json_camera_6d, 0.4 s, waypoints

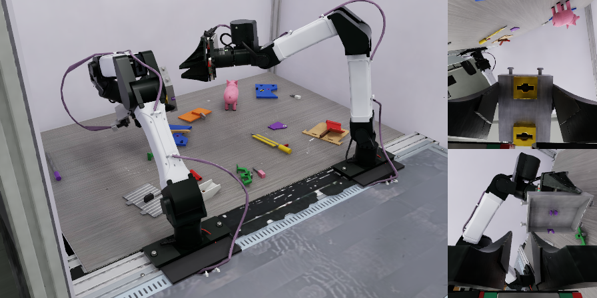R -114 -227 1344, -100 9 3, 7 58 81, 30. L -173 -152 1420, 72 22 66, -31 -75 58, 84. Camera 745, 0 -86 -50
{"right": {"position": [-0.114, -0.227, 1.344], "rotation": [-0.058, -0.810, 0.584, 0.073, 0.580, 0.812], "gripper": 0.030}, "left": {"position": [-0.173, -0.152, 1.420], "rotation": [-0.624, 0.627, 0.467, -0.314, -0.748, 0.585], "gripper": 0.084}}

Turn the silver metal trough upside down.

{"right": {"position": [-0.114, -0.222, 1.343], "rotation": [-0.068, -0.806, 0.588, 0.074, 0.584, 0.809], "gripper": 0.029}, "left": {"position": [-0.172, -0.161, 1.413], "rotation": [-0.617, 0.619, 0.486, -0.317, -0.761, 0.566], "gripper": 0.043}}
